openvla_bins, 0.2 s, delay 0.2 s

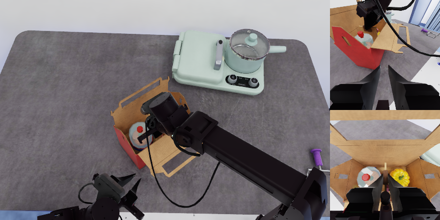R -34 32 754, -41 -8 91, 79 -52 31, 12. L -86 200 696, 52 -35 78, 79 55 -27, 20. Camera 850, 3 -48 -88

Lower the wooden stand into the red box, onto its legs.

128 130 131 128 127 129 0 128 128 128 128 128 128 59
